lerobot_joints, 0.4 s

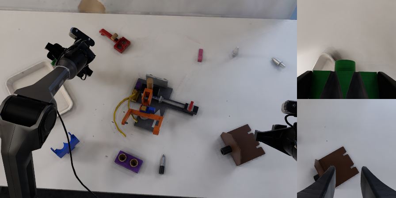R joints -10 50 -46 -1 56 0, 227 -315 243, 58 -7 -81, -10 -99 2, 30. L joints -14 124 -91 43 52 -17, 494 318 85, 35 50 -79, -24 -76 -60, 78. Camera -1 -14 873, 43 4 -90, 6 -100 -2
{"right_j1.pos": -9.8, "right_j2.pos": 50.4, "right_j3.pos": -46.2, "right_j4.pos": -0.9, "right_j5.pos": 55.6, "right_j6.pos": 0.3, "right_grip.pos": 30, "left_j1.pos": -14.5, "left_j2.pos": 123.9, "left_j3.pos": -90.6, "left_j4.pos": 43.5, "left_j5.pos": 51.9, "left_j6.pos": -16.8, "left_grip.pos": 78}

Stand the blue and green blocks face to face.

{"right_j1.pos": -10.4, "right_j2.pos": 49.2, "right_j3.pos": -46.0, "right_j4.pos": -0.7, "right_j5.pos": 55.2, "right_j6.pos": 0.4, "right_grip.pos": 30, "left_j1.pos": -9.4, "left_j2.pos": 119.1, "left_j3.pos": -81.9, "left_j4.pos": 44.1, "left_j5.pos": 54.8, "left_j6.pos": -5.2, "left_grip.pos": 37}
